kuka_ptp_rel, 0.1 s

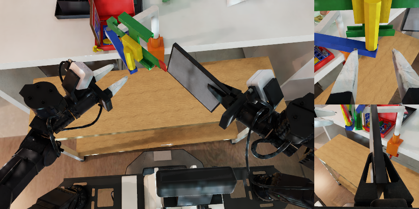R joints 52 73 -61 0 -11 7, 219 -83 273, 74 65 -18, 65 -76 -6, 9. L joints -20 80 -43 -27 -26 2, 291 137 231, 68 -72 -11, -73 -68 -1, 43. Camera 6 55 705, 38 -3 -93, -6 -100 0

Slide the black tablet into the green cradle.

R: PTP_REL {A1 0.01, A2 -0.19, A3 -0.68, A4 0.62, A5 0.07, A6 -0.79}
R: GRIP(0.0)
L: GRIP(43.8)
